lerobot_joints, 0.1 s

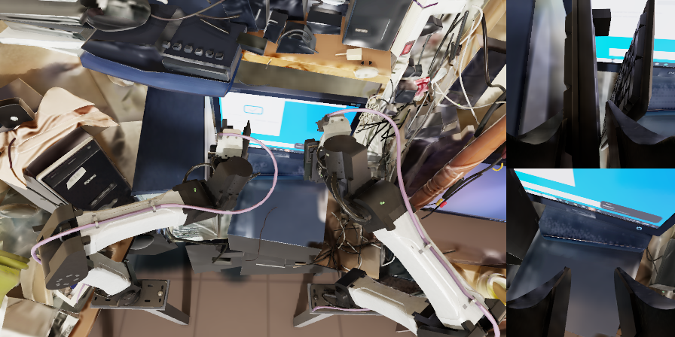R joints 36 59 72 -41 23 11, 277 -182 316, 88 16 -44, 18 -98 1, 40. L joints -59 87 66 -5 -59 -17, 324 47 247, 97 5 -23, 3 -100 -9, 26. Camera -129 -21 911, 53 -1 -85, 2 -100 3
{"right_j1.pos": 36.2, "right_j2.pos": 59.1, "right_j3.pos": 71.6, "right_j4.pos": -40.9, "right_j5.pos": 23.4, "right_j6.pos": 11.4, "right_grip.pos": 46, "left_j1.pos": -58.7, "left_j2.pos": 86.7, "left_j3.pos": 65.9, "left_j4.pos": -5.3, "left_j5.pos": -59.4, "left_j6.pos": -17.5, "left_grip.pos": 30}

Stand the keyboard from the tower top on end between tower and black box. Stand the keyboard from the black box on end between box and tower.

{"right_j1.pos": 36.2, "right_j2.pos": 59.1, "right_j3.pos": 71.6, "right_j4.pos": -40.9, "right_j5.pos": 23.4, "right_j6.pos": 11.4, "right_grip.pos": 47, "left_j1.pos": -56.8, "left_j2.pos": 88.8, "left_j3.pos": 73.5, "left_j4.pos": -16.7, "left_j5.pos": -55.8, "left_j6.pos": -20.8, "left_grip.pos": 0}
